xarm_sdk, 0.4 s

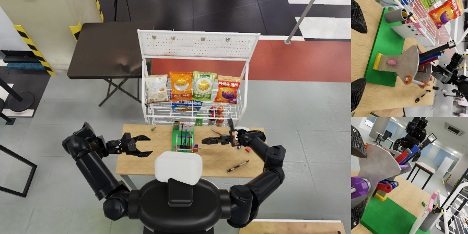R 422 -158 121, -4 98 -19, 53 -13 -84, 65. L 384 153 148, 24 -85 -47, -96 -26 0, 80. Camera -112 20 1347, 50 -1 -86, 0 -100 1
right.set_servo_cartesian([422.0, -158.2, 121.3, -102.5, -31.0, 9.1])
right.set_gripper_position(586)
left.set_servo_cartesian([383.7, 152.9, 147.8, -179.6, -62.3, -75.0])
left.set_gripper_position(722)

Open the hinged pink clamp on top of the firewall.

right.set_servo_cartesian([460.7, -140.1, 181.2, -117.3, -41.4, 24.7])
right.set_gripper_position(465)
left.set_servo_cartesian([383.8, 152.6, 147.9, -179.6, -62.3, -75.0])
left.set_gripper_position(730)
